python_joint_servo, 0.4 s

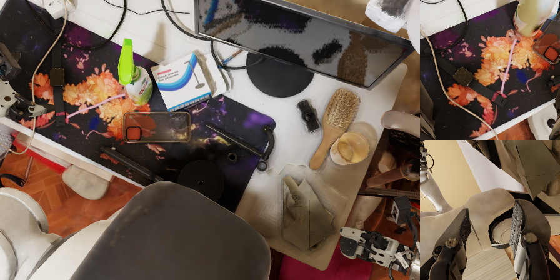R joints -64 -28 48 -68 45 -11 87, 294 -287 104, -11 92 -37, -27 -39 -88, 42. L joints 134 -69 -144 -121 33 -50 -41, 249 445 211, 75 -32 -58, -37 -93 3, 120. Camera 168 -16 1279, 14 8 -99, 49 -87 0
right.servo_j([-1.117, -0.484, 0.841, -1.184, 0.787, -0.185, 1.525])
right.gripper.move(0.042)
left.servo_j([2.345, -1.207, -2.507, -2.107, 0.579, -0.873, -0.716])
left.gripper.move(0.120)

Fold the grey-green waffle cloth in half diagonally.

right.servo_j([-1.107, -0.346, 0.783, -1.324, 0.888, -0.162, 1.482])
